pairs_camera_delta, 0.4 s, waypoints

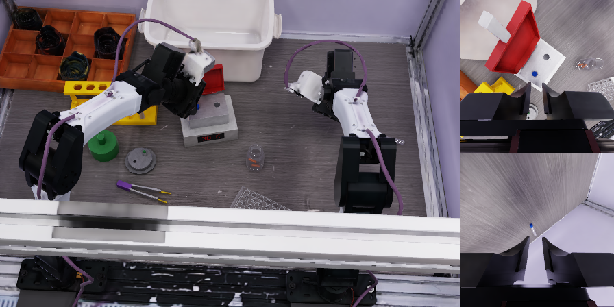R 298 -102 1403, 18 3 98, 43 -90 -5, 29. L -98 -118 1398, 48 -4 88, 71 60 -36, 25. Camera 1284, 0 -50 -87

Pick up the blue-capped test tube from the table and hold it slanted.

R: position x=+112 y=+26 z=+28 rotation rx=-24.6 ry=-18.8 rz=-4.6 grip=+1 | L: position x=-2 y=-11 z=-13 rotation rx=+2.4 ry=+1.6 rz=-0.7 grip=+1
